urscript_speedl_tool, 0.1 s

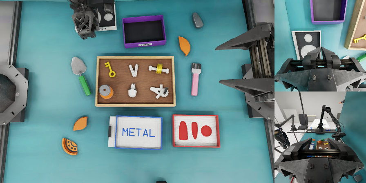R 172 365 130, -100 2 -3, -3 0 100, 64. L -148 638 367, 25 97 1, 8 -1 -100, 3. Camera 673, 0 98 20, 100 0 0

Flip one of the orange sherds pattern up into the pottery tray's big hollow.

speedl(in_tool([0.000, 0.000, 0.000, 0.00, 0.00, 0.00]), a=5) # right
rq_move(0) # right
speedl(in_tool([-0.005, 0.055, -0.035, -0.06, -0.04, 0.10]), a=5) # left
rq_move(255) # left
